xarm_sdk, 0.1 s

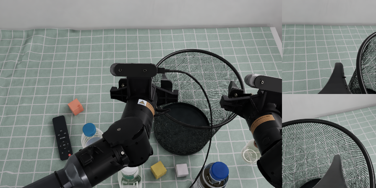R 329 -231 313, 89 -10 -45, -16 -98 -11, 61. L 367 -14 310, 87 -18 -45, -16 -98 10, 61. Camera 15 15 813, 53 -2 -85, -3 -100 0
right.set_servo_cartesian([329.1, -231.0, 313.1, -166.1, -62.2, -21.9])
right.set_gripper_position(520)
left.set_servo_cartesian([367.1, -14.1, 310.1, 167.7, -62.5, 2.0])
left.set_gripper_position(519)

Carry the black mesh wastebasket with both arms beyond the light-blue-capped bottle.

right.set_servo_cartesian([330.3, -231.5, 312.5, -167.1, -62.5, -20.8])
right.set_gripper_position(508)
left.set_servo_cartesian([367.1, -13.9, 310.0, 167.3, -62.5, 2.4])
left.set_gripper_position(509)
